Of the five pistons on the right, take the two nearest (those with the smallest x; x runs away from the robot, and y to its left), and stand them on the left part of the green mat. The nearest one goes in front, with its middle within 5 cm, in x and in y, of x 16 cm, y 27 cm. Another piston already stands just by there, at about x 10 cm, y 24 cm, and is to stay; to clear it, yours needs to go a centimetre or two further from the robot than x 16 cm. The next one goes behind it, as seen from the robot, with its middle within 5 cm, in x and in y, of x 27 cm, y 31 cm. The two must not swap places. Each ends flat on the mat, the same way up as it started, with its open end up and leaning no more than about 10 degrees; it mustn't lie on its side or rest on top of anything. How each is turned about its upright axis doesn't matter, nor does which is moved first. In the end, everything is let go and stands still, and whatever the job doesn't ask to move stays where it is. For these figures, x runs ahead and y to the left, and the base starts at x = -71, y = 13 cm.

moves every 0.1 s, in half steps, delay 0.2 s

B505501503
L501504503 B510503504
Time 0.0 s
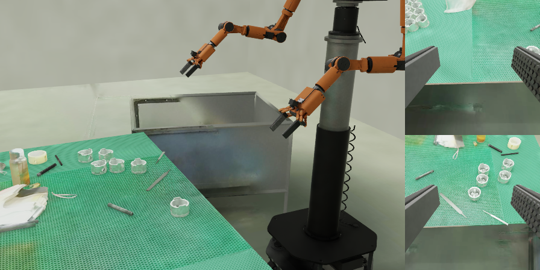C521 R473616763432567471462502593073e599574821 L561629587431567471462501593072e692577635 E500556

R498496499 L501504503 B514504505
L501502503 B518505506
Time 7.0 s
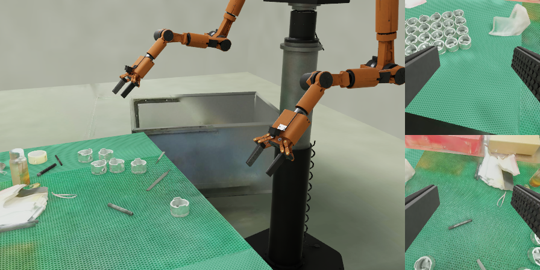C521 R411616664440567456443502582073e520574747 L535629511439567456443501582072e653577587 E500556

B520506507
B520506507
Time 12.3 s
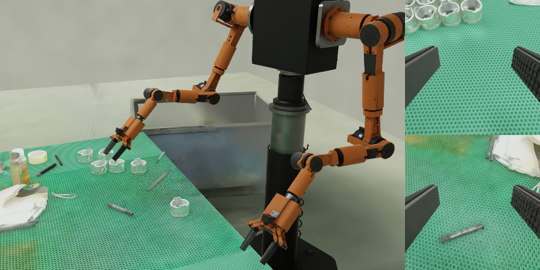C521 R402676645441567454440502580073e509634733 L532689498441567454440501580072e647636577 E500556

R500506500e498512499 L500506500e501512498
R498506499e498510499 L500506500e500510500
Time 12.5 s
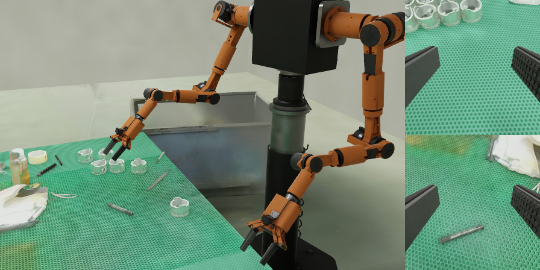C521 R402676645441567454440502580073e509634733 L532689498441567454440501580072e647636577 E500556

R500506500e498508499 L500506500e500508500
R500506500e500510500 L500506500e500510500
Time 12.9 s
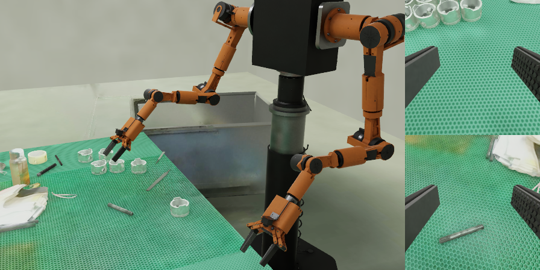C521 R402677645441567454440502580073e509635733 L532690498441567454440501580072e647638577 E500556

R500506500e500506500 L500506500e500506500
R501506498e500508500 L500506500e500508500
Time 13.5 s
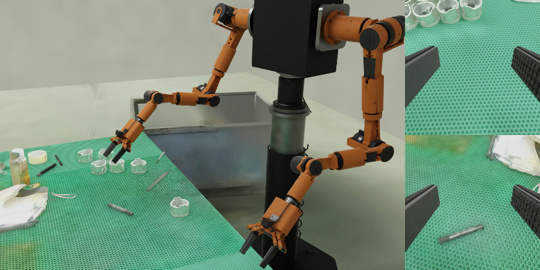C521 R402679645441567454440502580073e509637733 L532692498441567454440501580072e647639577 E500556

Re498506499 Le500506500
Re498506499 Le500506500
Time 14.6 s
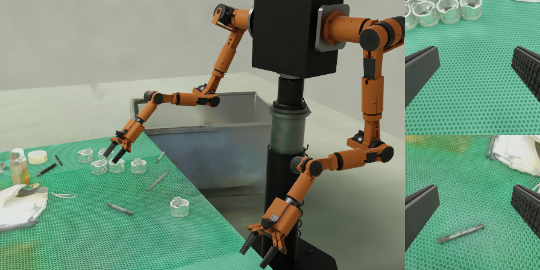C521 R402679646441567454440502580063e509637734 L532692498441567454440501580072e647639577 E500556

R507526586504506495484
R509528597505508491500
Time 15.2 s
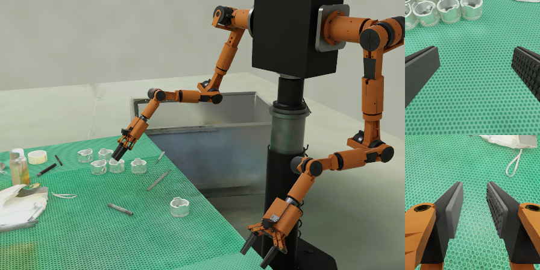C521 R405687675444574462446503584026e514636751 L532692498441567454440501580072e647639577 E500556

R511530604509512489500
R511530604507512488500
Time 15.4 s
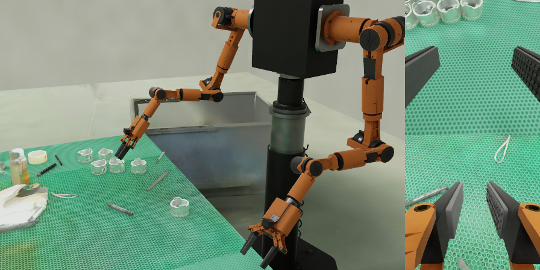C521 R406691686446577467450502586026e515636756 L532692498441567454440501580072e647639577 E500556

R511530604508510486500
R511528604507510488500
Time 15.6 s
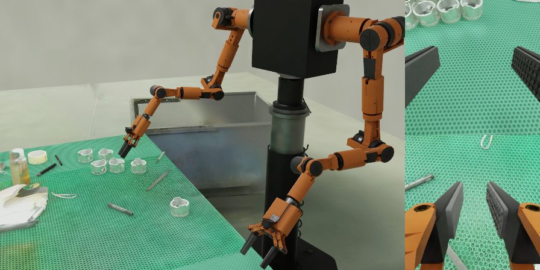C521 R407694697448581471454502589026e516634761 L532692498441567454440501580072e647639577 E500556

R511528604507512488500
R512530605507512488500
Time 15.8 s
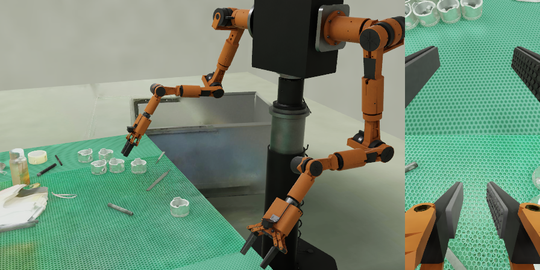C521 R408696708451584475457502590026e516633767 L532692498441567454440501580072e647639577 E500556

R511530604506510489500
R511530604507508490500
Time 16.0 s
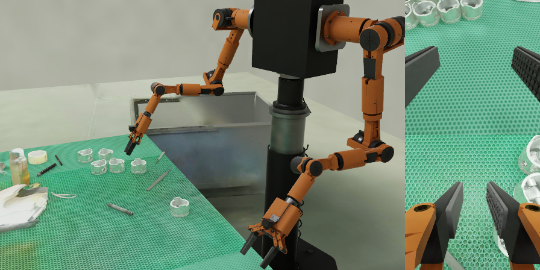C521 R409699719454586479462502592026e517631771 L532692498441567454440501580072e647639577 E500556

R511528604507508490500
R509524590503508492500
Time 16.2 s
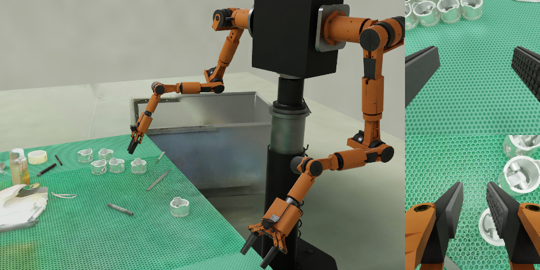C521 R411703730457589483465501594026e517629776 L532692498441567454440501580072e647639577 E500556

R507520576504506495500
R506516558
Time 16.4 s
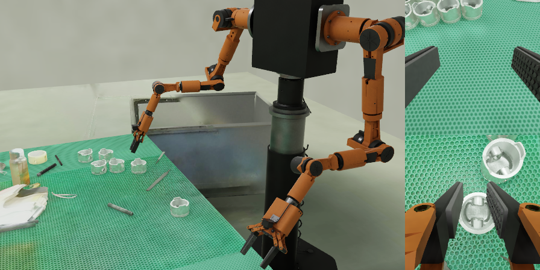C521 R412705741460590486468501595026e518627780 L532692498441567454440501580072e647639577 E500556

R504512544502502497500
R503508522
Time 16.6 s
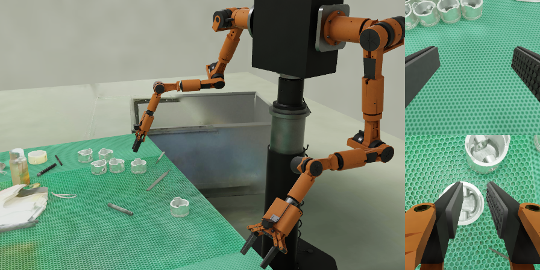C521 R413707747460591487469500595026e518625783 L532692498441567454440501580072e647639577 E500556

R501502506
hold
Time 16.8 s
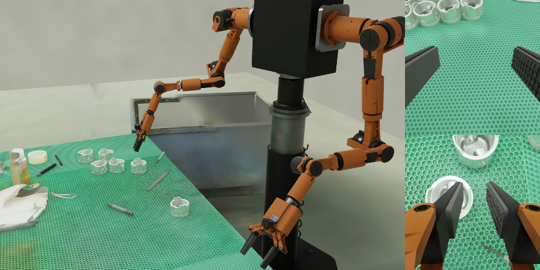C521 R413708750461591488470499595026e519625784 L532692498441567454440501580072e647639577 E500556

hold
R501516496
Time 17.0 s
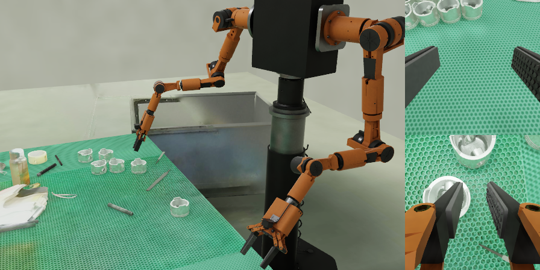C521 R413708750461591488470499595026e518625784 L532692498441567454440501580072e647639577 E500556

R503530492
R505540491
R506546489
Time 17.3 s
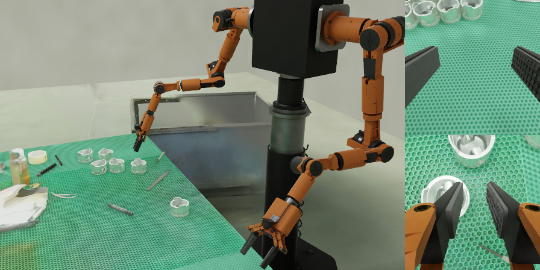C521 R413710750461591488470500595026e519625783 L532692498441567454440501580072e647639577 E500556

R505544491
R502542494
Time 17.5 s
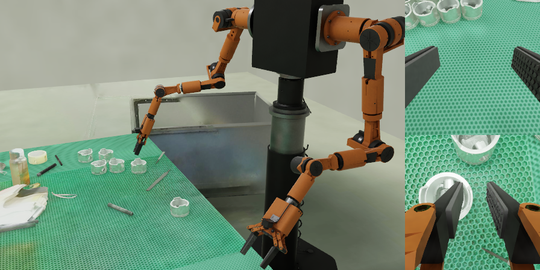C521 R414715749461591488470500595026e519626781 L532692498441567454440501580072e647639577 E500556

R500536497
R500530500
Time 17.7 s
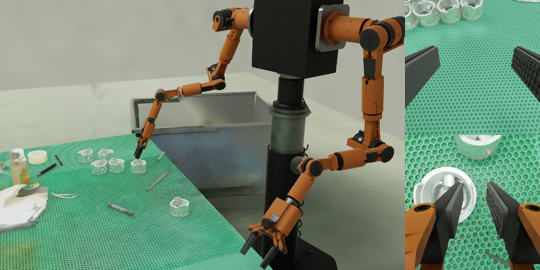C521 R414720749461591488470500595026e519627779 L532692498441567454440501580072e647639577 E500556

R500522500
R500516500
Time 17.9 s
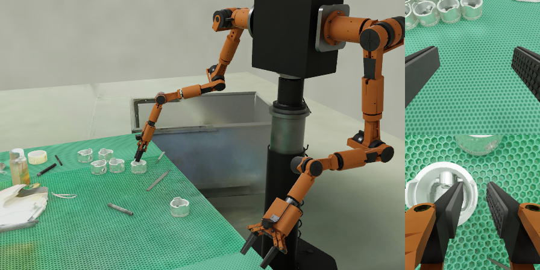C521 R414723749461591488470499595026e519628778 L532692498441567454440501580072e647639577 E500556

R500508500500500500474
R500502500500500500474
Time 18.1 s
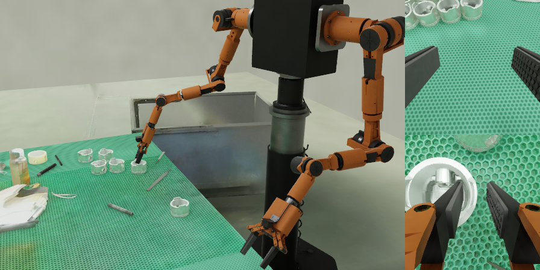C521 R414725749461591489470499595026e519628777 L532692498441567454440501580072e647639577 E500556

R500502500500500500485
R500502500500500500491
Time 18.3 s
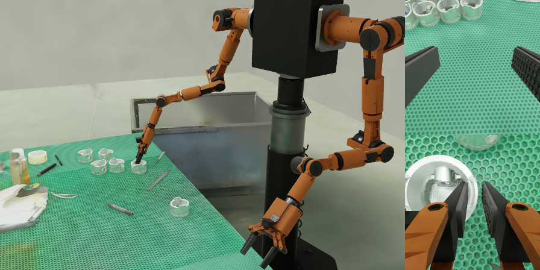C521 R414725749461591488470500595009e519628777 L532692498441567454440501580072e647639577 E500556

R498500499500500500491
R500502500500500500491
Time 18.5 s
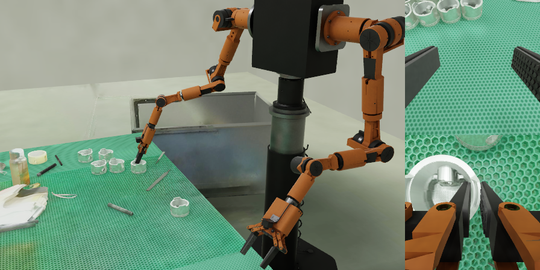C521 R414725749461591488470500595009e518628777 L532692498441567454440501580072e647639577 E500556

R500486500
R500470500
R500456500
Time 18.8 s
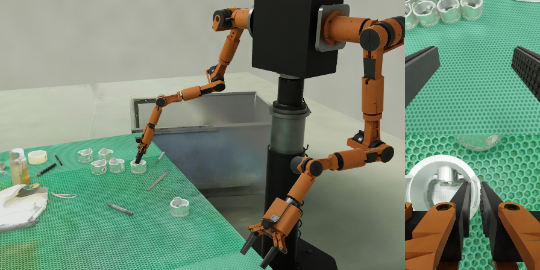C521 R414724748461592488469499595009e519628777 L532692498441567454440501580072e647639577 E500556

R500444500
R505438491
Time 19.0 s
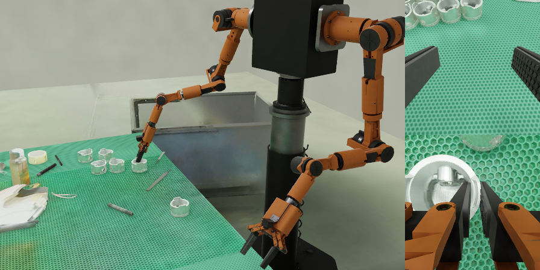C521 R415720748462592488469499595009e519628779 L532692498441567454440501580072e647639577 E500556

R507436480
R512454471
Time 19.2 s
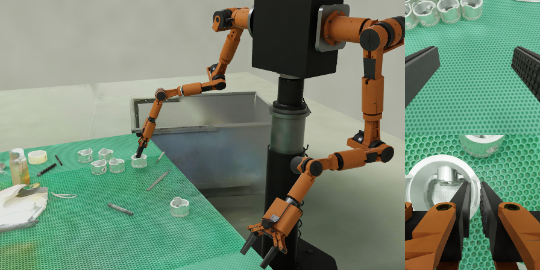C521 R416713747462592488469499595009e520627781 L532692498441567454440501580072e647639577 E500556

R512470464
R506486479
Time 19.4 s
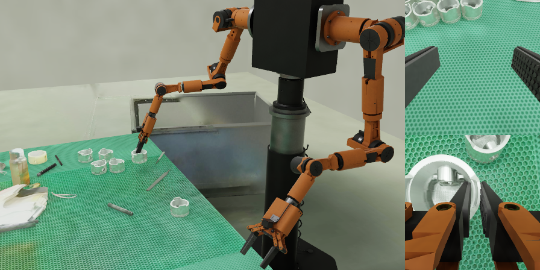C521 R416707744462592488469500595009e520626781 L532692498441567454440501580072e647639577 E500556

R501498496
hold
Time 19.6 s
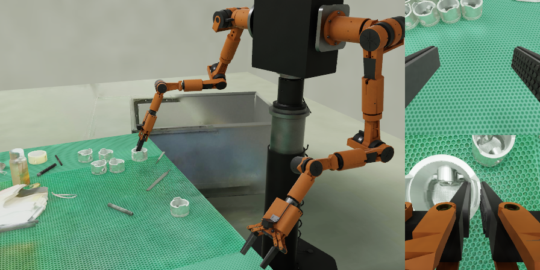C521 R418706741462592488469499595009e520627781 L532692498441567454440501580072e647639577 E500556

hold
hold
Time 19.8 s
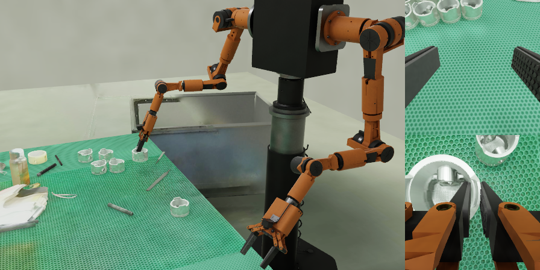C521 R418706741462592488469499595009e520627780 L532692498441567454440501580072e647639577 E500556

R507500478500498500491
R514500453
R520500435498494499491
R524500425500492500491
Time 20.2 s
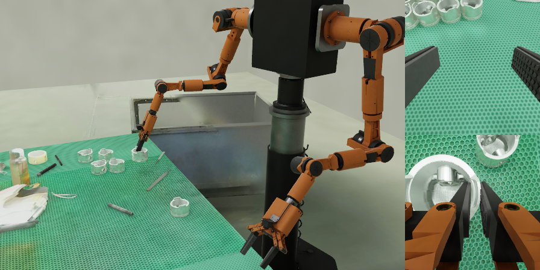C521 R418705737461591489469499595009e521628779 L532692498441567454440501580072e647639577 E500556

R527500415499490502492
R527500405499488502492
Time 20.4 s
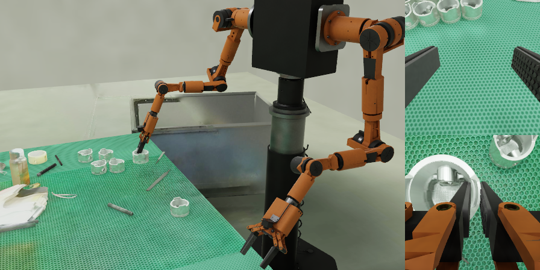C521 R421705729462592487466500594009e521630775 L532692498441567454440501580072e647639577 E500556

R531500400500486500492
R533498394500484500492
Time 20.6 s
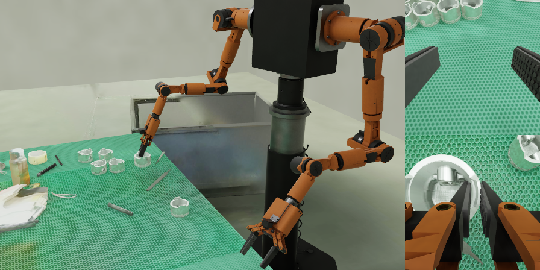C521 R424705719463592485462500592009e522632771 L532692498441567454440501580072e647639577 E500556

R532498393500482500492
R532500393500482500492
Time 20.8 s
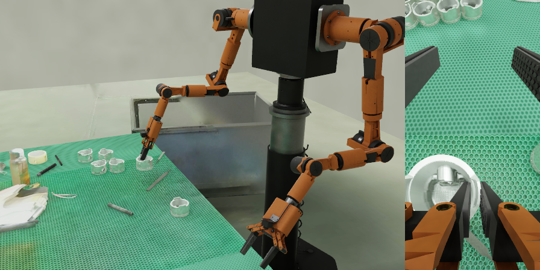C521 R428705708464592483456499590009e522634766 L532692498441567454440501580072e647639577 E500556

R533498392500482500492
R534498393500482500492
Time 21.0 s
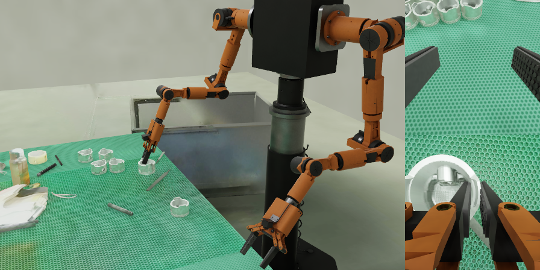C521 R431705696465592480450499587009e521636760 L532692498441567454440501580072e647639577 E500556

R533498394498482499492
R533498394498482499492
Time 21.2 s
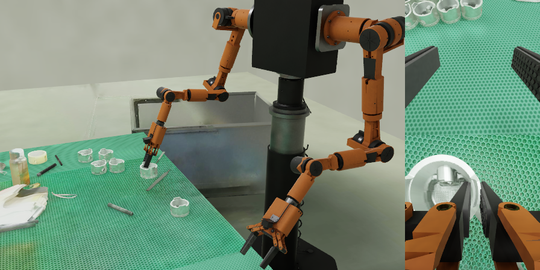C521 R435704685466592478445500583009e520637754 L532692498441567454440501580072e647639577 E500556

R533498392500482500492
R533498392500482500492
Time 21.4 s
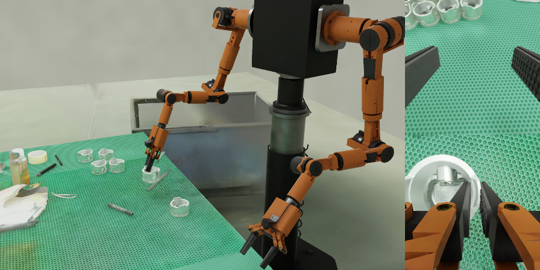C521 R438704674468592476439500579009e519638747 L532692498441567454440501580072e647639577 E500556

R533498392500482500492
R533498394500482500492
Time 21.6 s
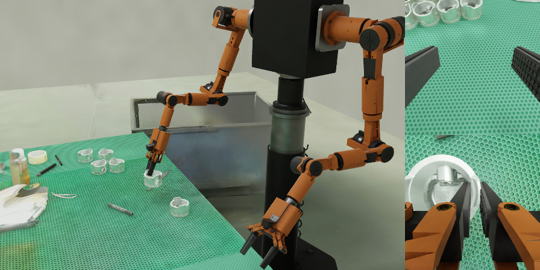C521 R441704663470592474434500575009e518639740 L532692498441567454440501580072e647639577 E500556

R532500393499484502492
R533502392499486502492
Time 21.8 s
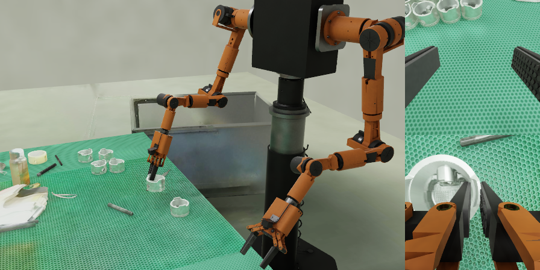C521 R445704651472592472429500571009e517639733 L532692498441567454440501580072e647639577 E500556

R531514400500488500492
R528526408500490500492
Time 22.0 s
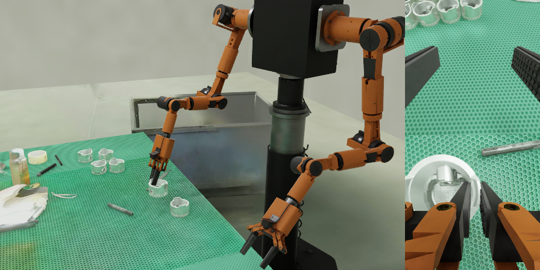C521 R449704640473592470426500567009e517638726 L532692498441567454440501580072e647639577 E500556

R522546431500494500492
R514558455500496500492
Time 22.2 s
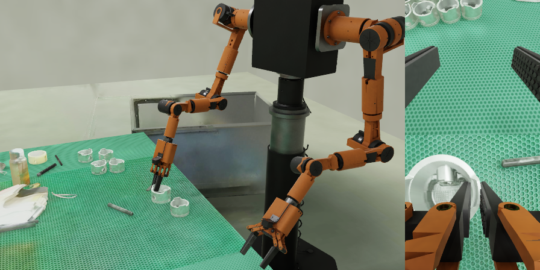C521 R452707630474592469423500564009e516637719 L532692498441567454440501580072e647639577 E500556

R509560479
R505556494
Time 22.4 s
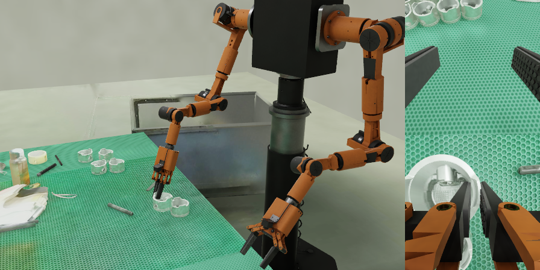C521 R454714625475592469422499562009e516637716 L532692498441567454440501580072e647639577 E500556

R501546498
R500536500
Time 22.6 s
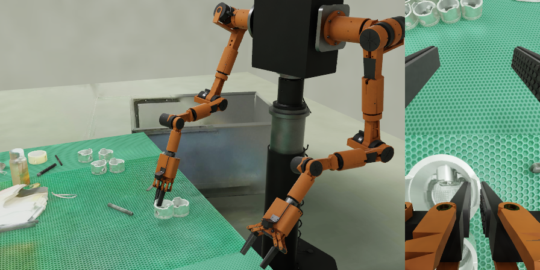C521 R453720624475592469422499562009e516637715 L532692498441567454440501580072e647639577 E500556

R500524500
R501516498
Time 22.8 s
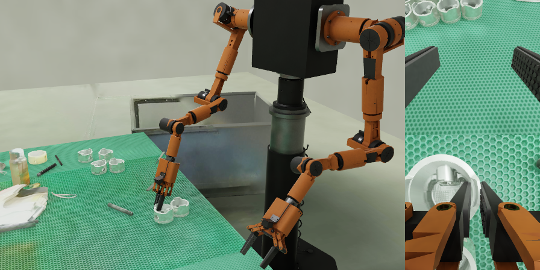C521 R453723625474592469422499563009e516637715 L532692498441567454440501580072e647639577 E500556

R501508498
hold
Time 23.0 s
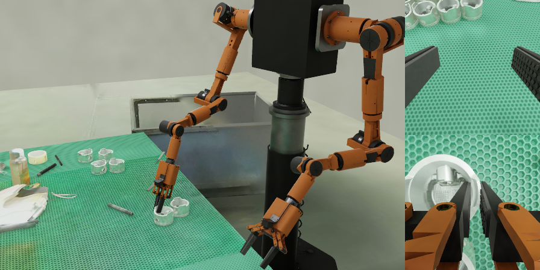C521 R453725625474592469422499563009e516637714 L532692498441567454440501580072e647639577 E500556

hold
hold
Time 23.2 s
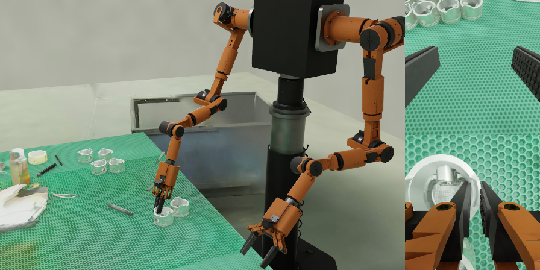C521 R453725624474592469422499563009e516636714 L532692498441567454440501580072e647639577 E500556

R501502498500500500519
R500502500500500500519
R500502500500500500517
hold
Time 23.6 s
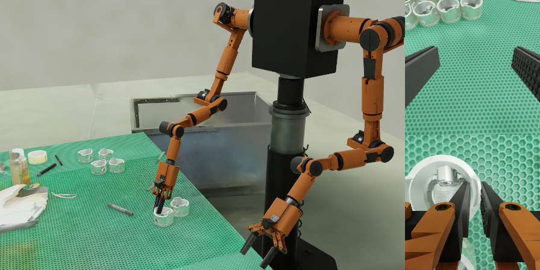C521 R453725624474592469422499563023e516636714 L532692498441567454440501580072e647639577 E500556

hold
hold
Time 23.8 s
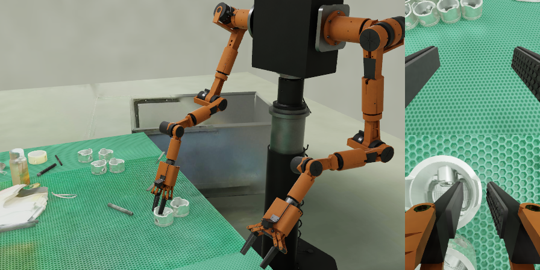C521 R453725624474592469422499563026e516636714 L532692498441567454440501580072e647639577 E500556

R500478500
R500452500
R497430508
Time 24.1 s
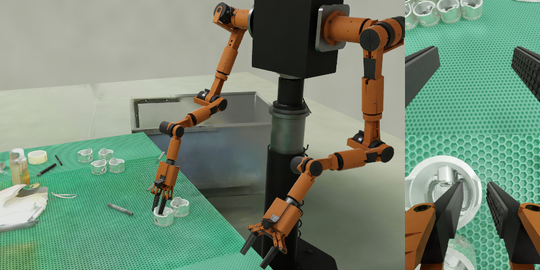C521 R453723623474591469422499563026e516636714 L532692498441567454440501580072e647639577 E500556

R492414514
R476426545
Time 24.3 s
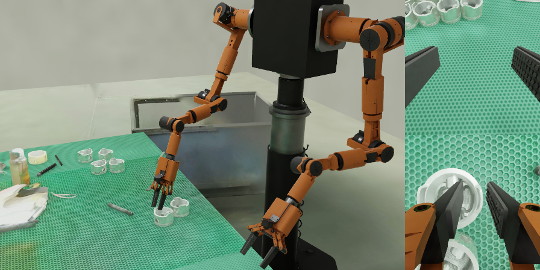C521 R453714623474591468422500562026e516637715 L532692498441567454440501580072e647639577 E500556

R460444572500502500500
R449472589500506500500
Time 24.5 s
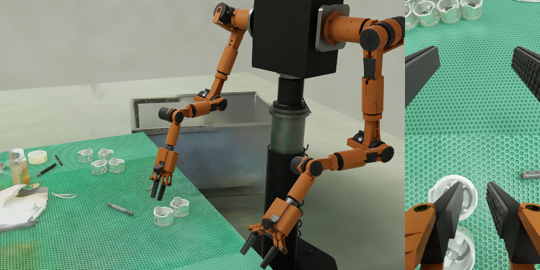C521 R451705626474591468422500562026e515637718 L533692497441567454439501580072e647639577 E500556

R446494597
R447504598500504500500
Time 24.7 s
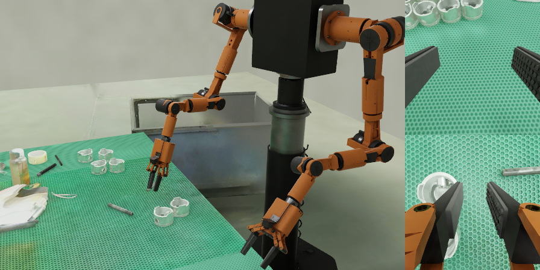C521 R445702636473591468423499564026e513638724 L533692497441567454439501580072e647639577 E500556

R444508599500506500500
R443510600501506498500
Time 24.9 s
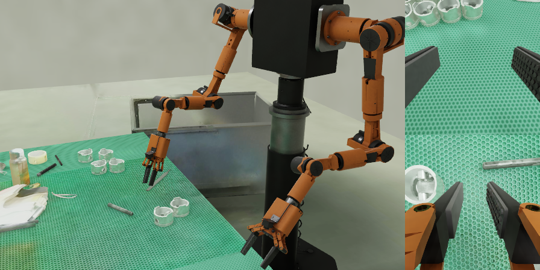C521 R440702647473591469424500564026e511638731 L533692497441567454439501580072e647639577 E500556

R443508600500506500500
R446510600500506500500
